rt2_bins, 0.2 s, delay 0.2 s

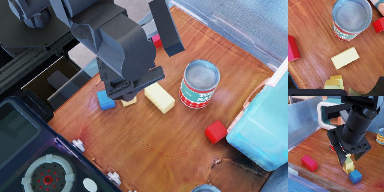R 282 -7 54, 24 33 -91, 82 -57 1, 55. Camera 491 -186 552, -30 34 -89, 75 66 0

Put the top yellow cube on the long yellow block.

0 128 128 128 128 128 128 66
